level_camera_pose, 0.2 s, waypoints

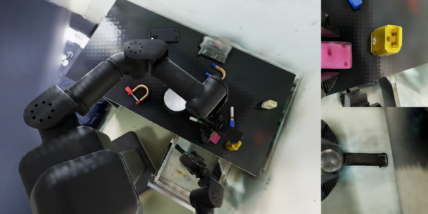R 172 1014 -84, -15 95 28, 63 -12 76, 51. L 247 790 36, 32 90 -28, -66 0 -75, 61. Camera 808, 0 98 21, 100 0 0
R543754229485595528563488576051 L562697259532590472434500425061

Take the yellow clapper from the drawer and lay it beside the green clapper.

R543750228485595528563488577052 L562697259532590472434500425063
